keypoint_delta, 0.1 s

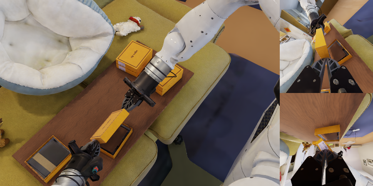R -61 854 495, -64 51 -58, 67 1 -74, 0. L -145 854 366, 28 46 85, 45 72 -53, 0. Camera 974, 0 83 55, 100 0 0

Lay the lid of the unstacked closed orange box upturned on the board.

R498494499503497495501491494 L500494502506493502501497502
